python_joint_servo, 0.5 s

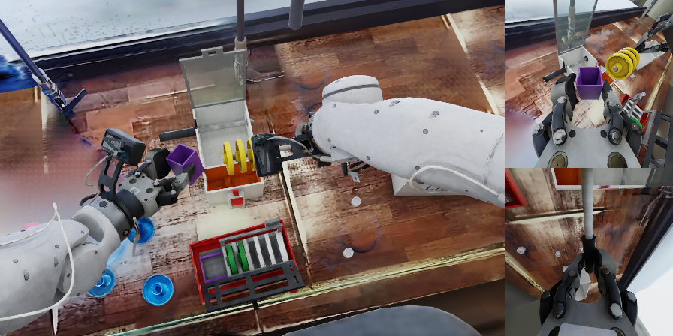R joints 57 -82 -66 -93 7 -25 28, 509 -142 168, 33 4 -94, 94 -2 33, 19. L joints -42 -61 75 -105 -35 -16 37, 515 101 172, 61 -72 -34, -67 -69 27, 43. Camera 188 38 898, 37 -8 -92, -21 -98 0
right.servo_j([1.002, -1.429, -1.148, -1.631, 0.123, -0.443, 0.490])
right.gripper.move(0.019)
left.servo_j([-0.738, -1.072, 1.306, -1.837, -0.603, -0.286, 0.640])
left.gripper.move(0.043)

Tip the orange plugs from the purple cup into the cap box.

right.servo_j([0.831, -1.510, -1.149, -1.469, 0.080, -0.314, 0.461])
right.gripper.move(0.000)
left.servo_j([-0.488, -1.100, 1.345, -1.653, -0.337, -0.191, 0.899])
left.gripper.move(0.000)
